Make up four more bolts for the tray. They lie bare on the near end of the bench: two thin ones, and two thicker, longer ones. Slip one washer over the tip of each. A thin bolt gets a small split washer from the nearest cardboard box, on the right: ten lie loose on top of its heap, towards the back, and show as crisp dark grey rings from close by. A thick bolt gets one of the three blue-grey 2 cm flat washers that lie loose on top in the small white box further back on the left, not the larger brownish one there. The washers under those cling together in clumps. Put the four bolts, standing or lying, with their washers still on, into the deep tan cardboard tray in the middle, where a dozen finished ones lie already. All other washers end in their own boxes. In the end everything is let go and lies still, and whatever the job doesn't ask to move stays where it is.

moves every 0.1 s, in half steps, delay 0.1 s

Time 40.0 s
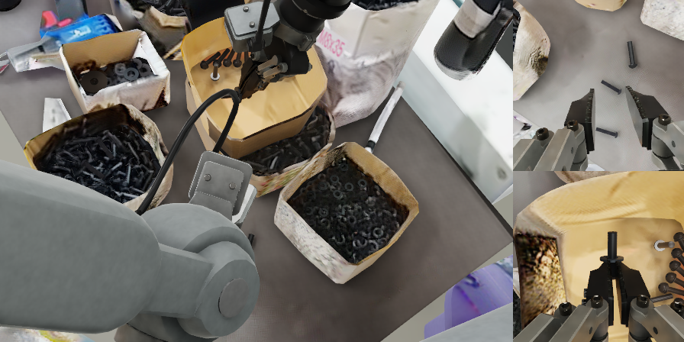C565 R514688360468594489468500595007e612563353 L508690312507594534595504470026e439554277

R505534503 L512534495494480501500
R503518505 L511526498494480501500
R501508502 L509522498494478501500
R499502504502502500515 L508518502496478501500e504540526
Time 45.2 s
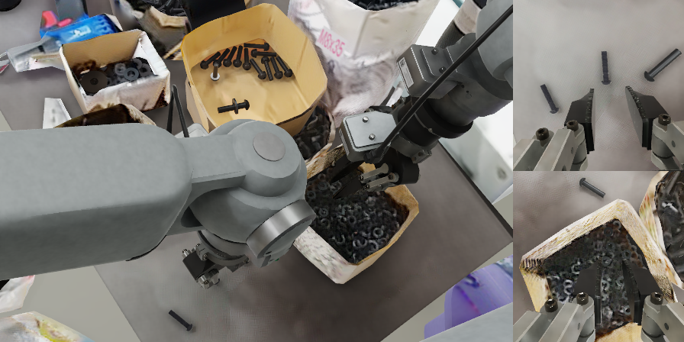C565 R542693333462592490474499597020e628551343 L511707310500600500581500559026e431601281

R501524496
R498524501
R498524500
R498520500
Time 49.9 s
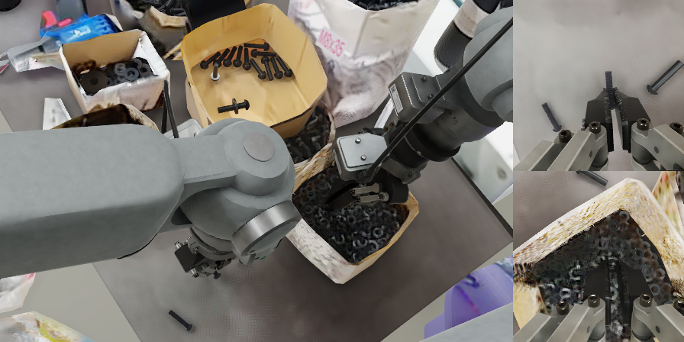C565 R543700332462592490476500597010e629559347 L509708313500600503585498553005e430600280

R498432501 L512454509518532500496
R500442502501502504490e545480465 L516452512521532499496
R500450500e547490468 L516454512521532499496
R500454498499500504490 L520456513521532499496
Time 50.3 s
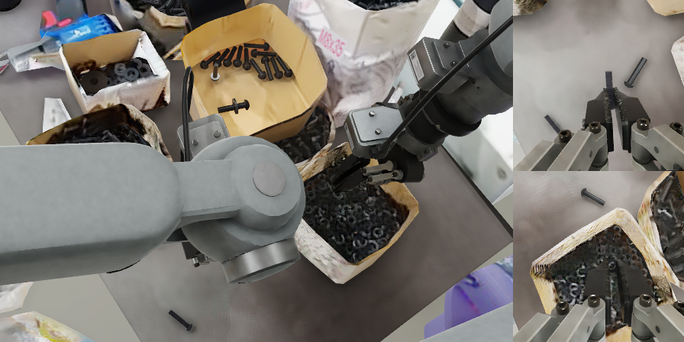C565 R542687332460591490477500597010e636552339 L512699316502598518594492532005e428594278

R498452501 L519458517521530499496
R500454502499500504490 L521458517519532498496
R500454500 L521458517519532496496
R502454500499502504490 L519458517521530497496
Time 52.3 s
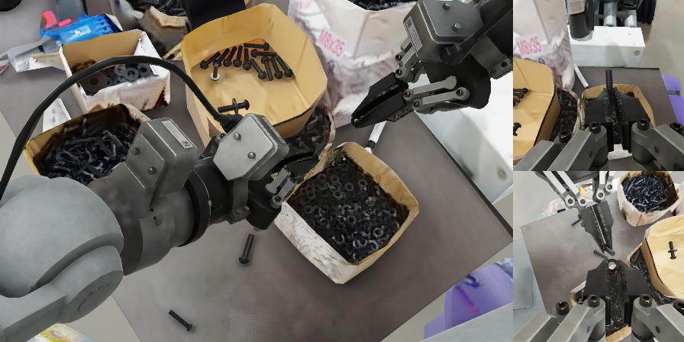C565 R537643329442580485476500597010e661547313 L533658328572550549560492420005e415587234

R481504495498500510490 L492500506519520482496
R488502497 L493500504517520479496
L495500505516520477496
L495502505516518475496
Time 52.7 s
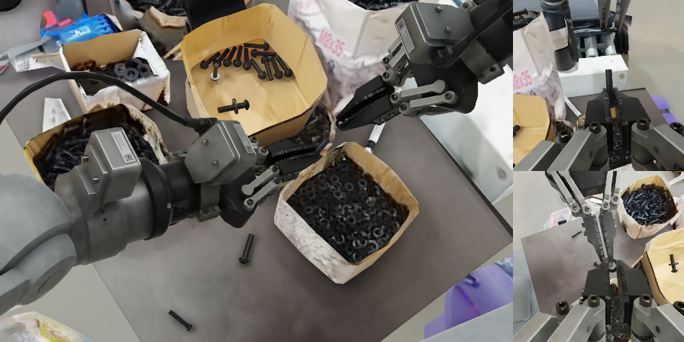C565 R534643328438577484475500597010e661549315 L533655327586530542545496411005e415591236

L494502507516518475496
L495508505507510487496
L494504509505508487496
L500490502510514476496
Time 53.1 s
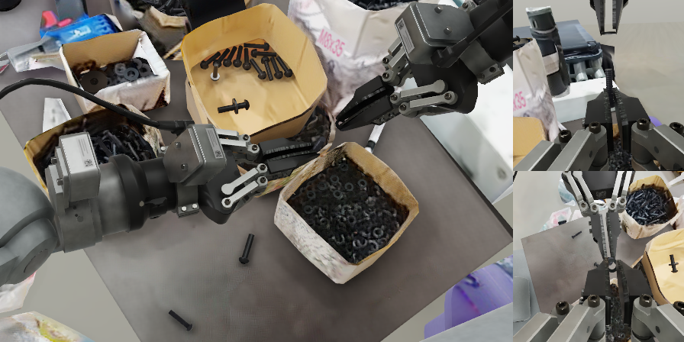C565 R534643328438577484475500597010e661549315 L533653328593513533534499406005e416595243

L497504505506508483496
L497508505504506484496
L500494502505510479496
L497504503503506488496
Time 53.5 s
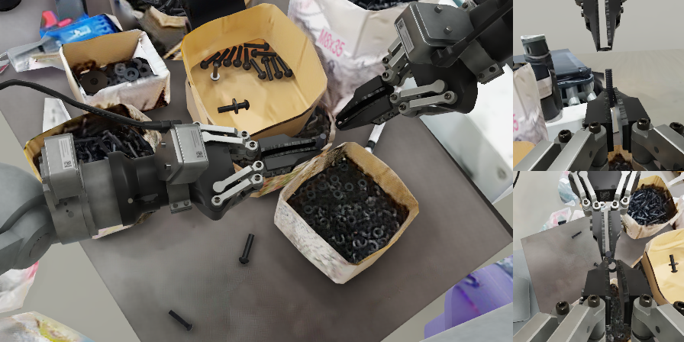C565 R534643329438577484476500597010e661549315 L533651327597496526526500403005e417600249

L497508505
hold
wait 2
R492508498500500502490
R483516494499500504490
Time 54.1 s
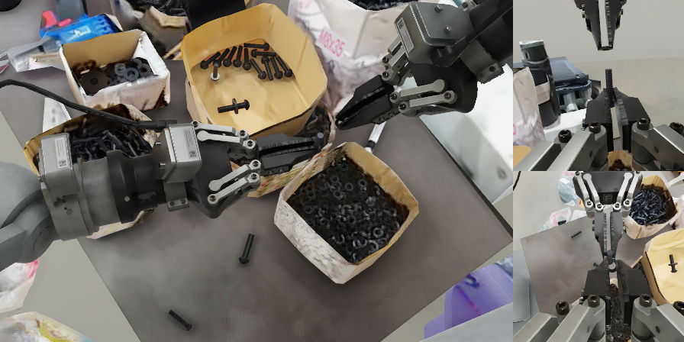C565 R533643329437576485476500597010e661549315 L533652328597493524524500403005e418603252

R490514491
R494510490497500503490
R491506494496500507490
R496510493
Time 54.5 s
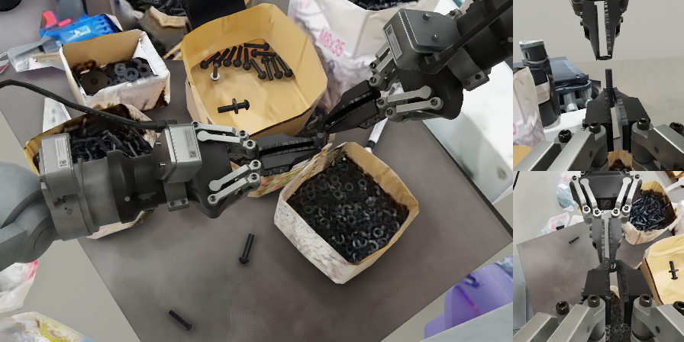C565 R531645328435574484476499597010e660550318 L533652328597493524524500403005e418603252

R500510498
R500510498
R500510500
R499508498
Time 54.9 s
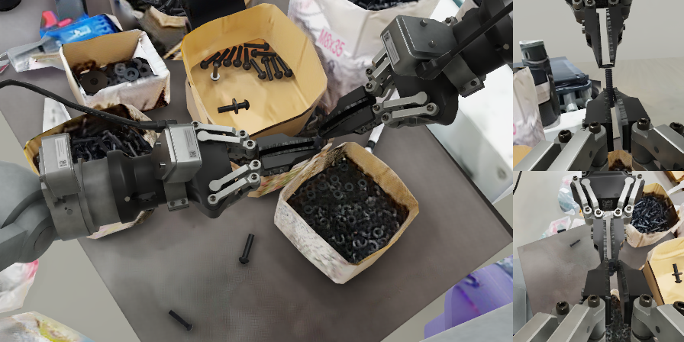C565 R530647328434573483476500597010e660551319 L533652328597493524524500403005e418603252

R497506497
R497506497
R497504497
R497502497501500496490
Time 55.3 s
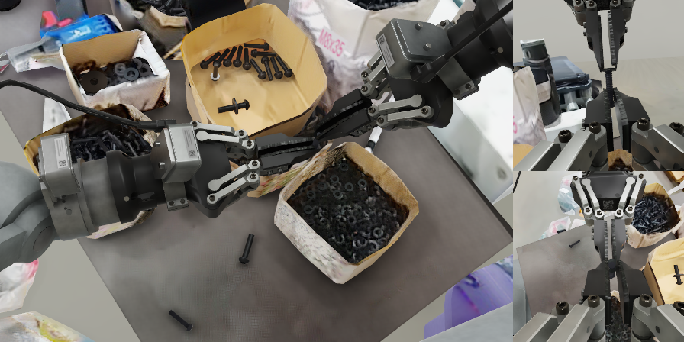C565 R530648328434573483476500597010e658551320 L532652328597493525525500403005e418603252

R495502497
R499502496503500488490
R503502497504500482490 L503496497
R503502497507498479490 L503496497
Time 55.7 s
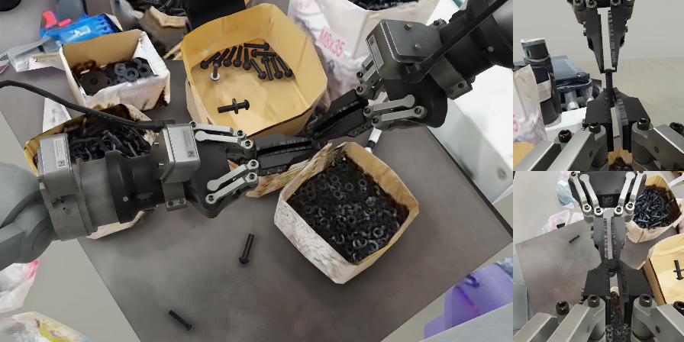C565 R529648328438577485477501597010e655547321 L532652328597493525525500403005e418603252

R502504499505498479490
R502502500503498488490
hold
hold
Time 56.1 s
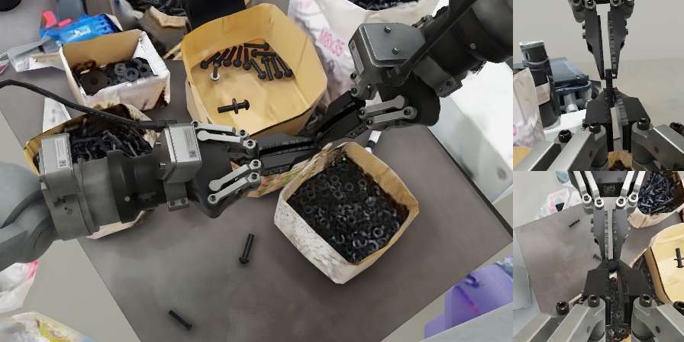C565 R530649327447584487476500597010e648540322 L533651328597493524524500403005e418603252

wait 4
R500500500500500498514
R500500500500500498512
R500500500500500500510
hold
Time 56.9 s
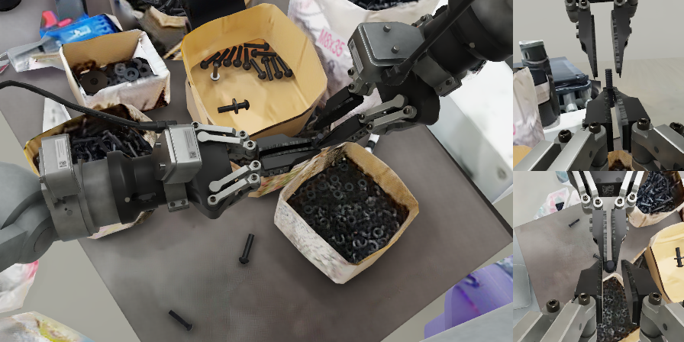C565 R530649328448584487476500597020e648540322 L533652328597493524524500403005e418603252

hold
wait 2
R514490501500504500500
R529480507500506498500
R525494506499514498500 L499504512498498510495
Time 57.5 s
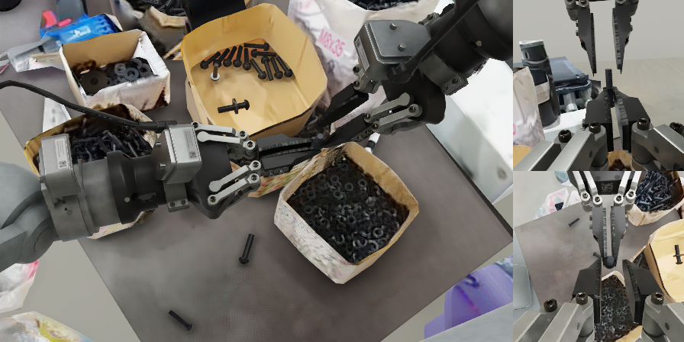C565 R532648328448584487477501597021e649540320 L533652328597493524524500403005e418602252

R513512505499520498500 L498510524495498519496
R503526495497522495500e484482496 L498506534494498527496
R497530493497522495500e468472505 L497508538492496533496
R496532493497522495500 L499504541492496535495
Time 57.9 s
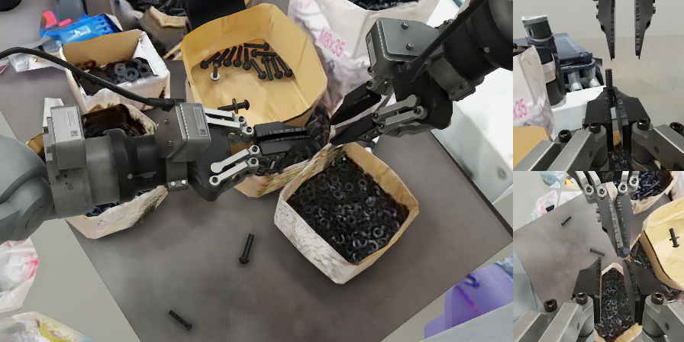C565 R533650329448585494492502600021e651540318 L532656333596511526527499404005e418597253

R494532492495522495500 L499506539492498535496
R492532490495520495500 L501506539492498535496
R490532491497520495500 L501508541489498537496
R490532489495522495500e453486526 L501506539490498535496
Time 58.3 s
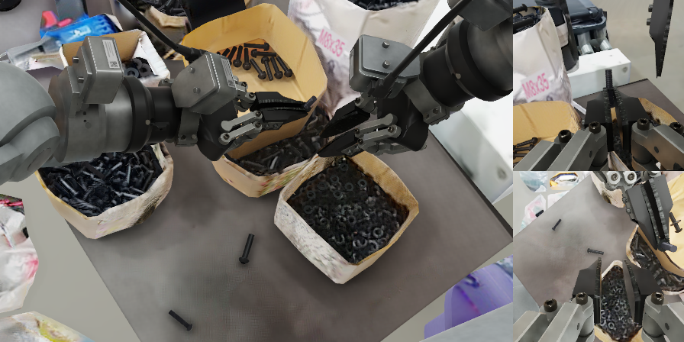C565 R532656329450587501510505599021e644537322 L531659342588538527530498405005e419587257

R488532489495522495500e450490527 L501506541492498535496
R490532491497520495500 L501510541489496537495
R488532489497520497500 L498508545489496537496
R490532489495522497500 L498506545490496535496
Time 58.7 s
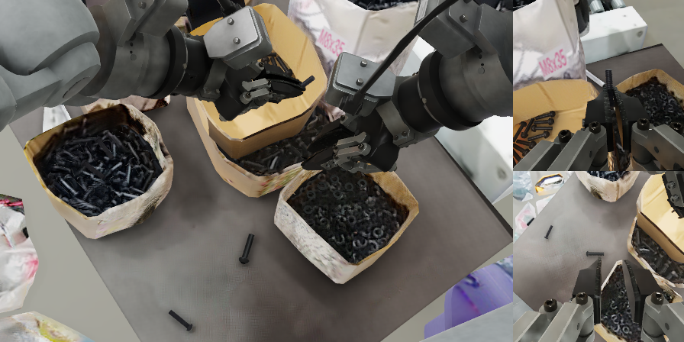C565 R529662328454588507527507596021e634536328 L530663350574563525533498406005e424576266

R491534488495522497500 L497508547490496535496
R488532489495520497500 L498514545490496535496
R489534485495520495500 L498516545489496537496
R488534489495522495500 L498524536489496537496
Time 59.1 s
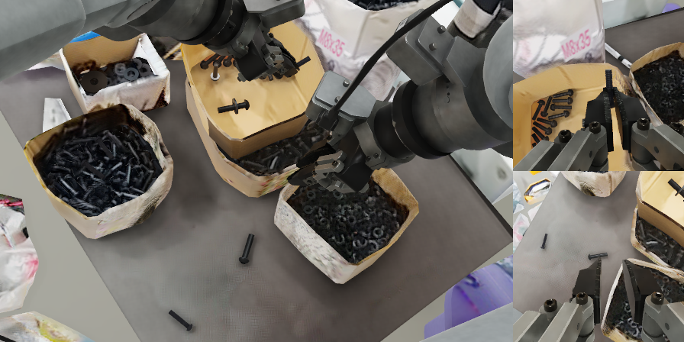C565 R527669327457590511544509590021e623537334 L529666358554582520537498407005e435566279

R488534489495520497500 L499530533490496535496
R488534491497522497500 L498548518490496526496
R488534489495522497500 L500560510493498519496e566480550
R487534487495520497500e465554543 L498572501496498509496e548496540
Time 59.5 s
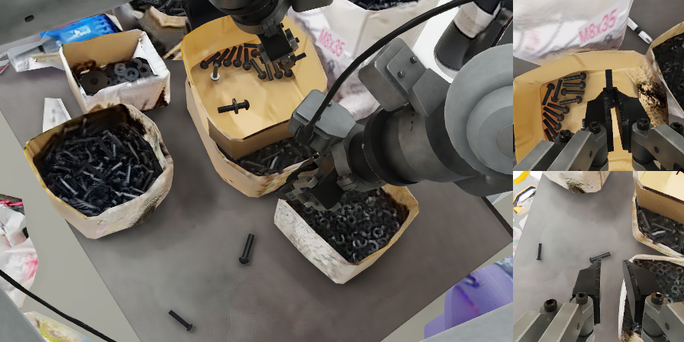C565 R525676325462591515558511580021e612541341 L529674364535593515540500408005e447561291

R488534491497522497500e471564545 L494574501
R490522489494514499500 L494550499
R490522489494512499500 L501542494
R489530493496520499500 L504542501
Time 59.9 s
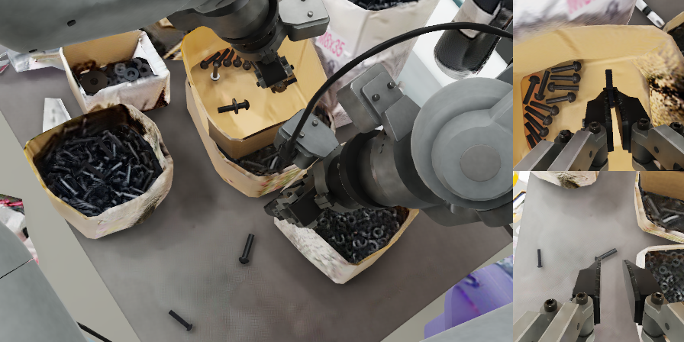C565 R523682323466592517569512572021e605552349 L528686364532594514540500409005e453563297

R489538487495522497500e474584539 L501544496e510520517
R489538485495522497500e486598542 L501534496e509514512
R483536484492524498500 L500516500
R487536485492522498500 L500508498
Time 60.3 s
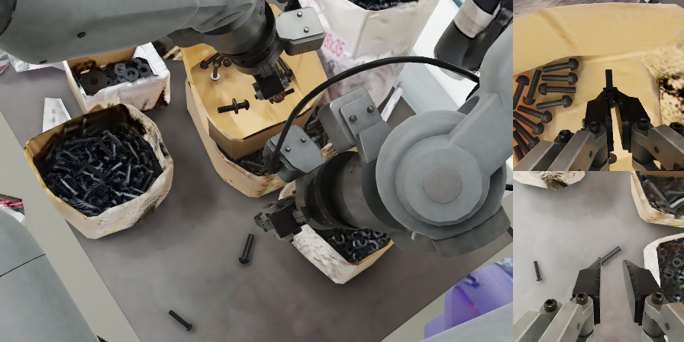C565 R522689322471594520580512559021e600565355 L528693364532594514540500409005e454566299

R488532491494522499500e487582520 L502502500500500500514
R494532492495522497500e497592520 L502502500500500500510
R491528488492524498500 L502474500500500500507
R492522492492524498500 L502446500
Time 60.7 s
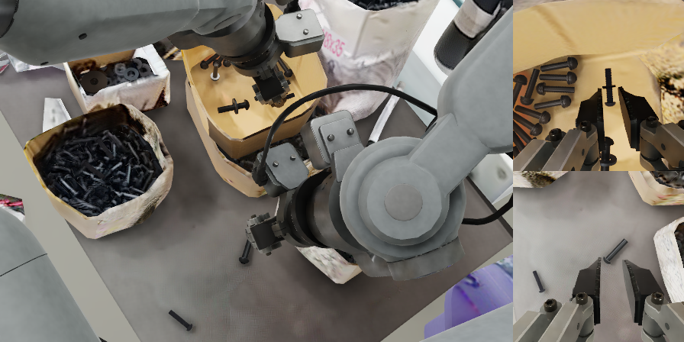C565 R520695320476595520589513544021e596580358 L528693363532594514540500409014e454566299

R493516494495520497500e504566507 L501424502
R496514499495518497500e513574505 L500422502
R495512495492516498500 L502438500
R496510499494516499500 L490440506500494500511
